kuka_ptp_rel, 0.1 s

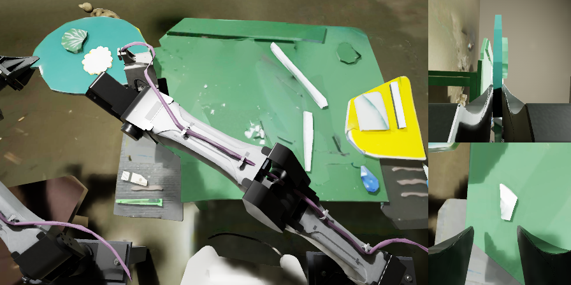R joints 60 152 143 -52 28 41, 347 176 38, 62 13 -77, 21 -98 0, 51. L joints 42 150 87 55 77 -83, 479 507 42, 81 -58 -3, 4 0 100, 9. Camera 57 -5 714, 31 4 -95, 5 -100 -3

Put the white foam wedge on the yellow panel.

R: PTP_REL {A1 0.04, A2 -0.44, A3 -0.95, A4 0.71, A5 0.04, A6 0.09}
R: GRIP(51.2)
L: GRIP(0.0)
